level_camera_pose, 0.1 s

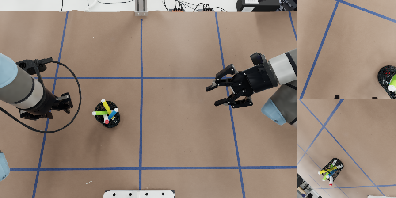R 213 568 224, -75 65 -14, 57 52 -64, 57. L -284 596 174, -1 100 3, 93 0 36, 54. Camera 799, 1 94 35, 100 -1 0
R553642306425565486557552436057 L429649294499600503593500536054

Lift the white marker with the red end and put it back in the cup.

R526642301414550488541553425052 L453654288500600501589500546048
